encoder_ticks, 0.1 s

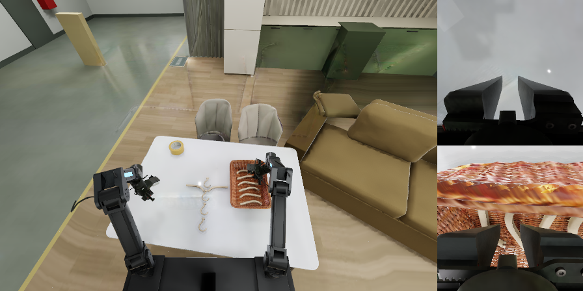R joints -11 163 123 -42 -31 -93, 534 -258 38, 20 49 -85, -98 13 -16, 26. L joints 19 122 71 -38 0 58, 335 374 119, -2 0 -100, 62 78 -1, 21. Camera -90 -53 1052, 66 2 -75, 1 -100 -1
1926,3904,3452,1571,1695,989,26,2267,3437,2851,1610,2045,2703,21

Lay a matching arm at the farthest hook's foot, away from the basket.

1927,3924,3470,1573,1695,990,26,2267,3437,2851,1610,2045,2703,22
